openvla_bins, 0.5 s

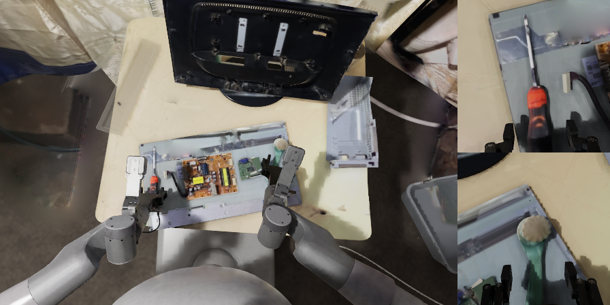R 145 30 889, 18 -54 82, 96 27 -4, 54. L -221 112 871, -1 -27 96, 100 2 2, 54. Camera 938, 1 -20 -98

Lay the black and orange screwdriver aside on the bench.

128 125 146 128 129 127 143 128 130 141 128 128 128 168
